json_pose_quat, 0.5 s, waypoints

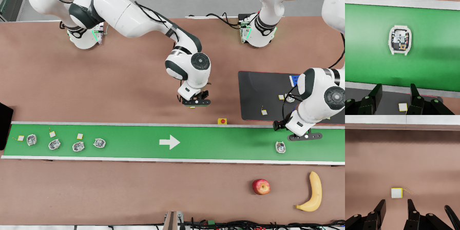R 434 112 77, 1 -1 -100, 2 -100 1, 40. L 598 513 130, -2 3 -100, 6 -100 -4, 50. Camera 859 22 1055, -33 -1 -94, 0 100 -2
{"right": {"position": [0.434, 0.112, 0.077], "rotation": [0.004, 1.000, 0.010, 0.003], "gripper": 0.040}, "left": {"position": [0.598, 0.513, 0.130], "rotation": [0.017, -0.999, -0.028, 0.009], "gripper": 0.050}}

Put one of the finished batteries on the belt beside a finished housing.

{"right": {"position": [0.434, 0.114, 0.076], "rotation": [0.000, 1.000, 0.008, 0.000]}, "left": {"position": [0.516, 0.503, 0.104], "rotation": [0.002, -0.998, -0.060, -0.001], "gripper": 0.049}}
